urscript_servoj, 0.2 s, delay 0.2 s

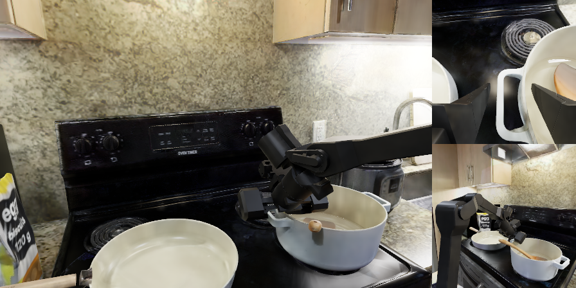R joints 14 101 79 -28 17 22, 467 61 99, 66 -15 -73, -24 -97 -2, 59. Camera 10 430 417, 87 -43 -26, -45 -89 -2
servoj([0.2407, 1.7674, 1.3739, -0.4877, 0.3053, 0.3805])
rq_move(80)

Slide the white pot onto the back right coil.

servoj([0.2411, 1.7731, 1.3660, -0.4760, 0.3054, 0.3803])
rq_move(203)
